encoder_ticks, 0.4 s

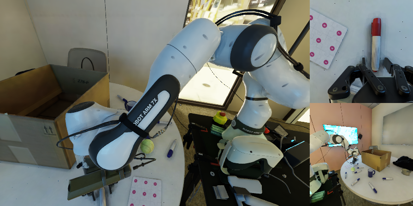R joints 21 55 6 -86 12 135 74, 589 341 12, -17 19 -97, 85 52 -5, 52. Camera 445 532 553, 4 -85 -53, -98 -13 14
2289,2674,2121,1073,2188,3589,2891,52

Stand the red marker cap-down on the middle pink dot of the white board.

2287,2673,2127,1071,2200,3614,2866,52
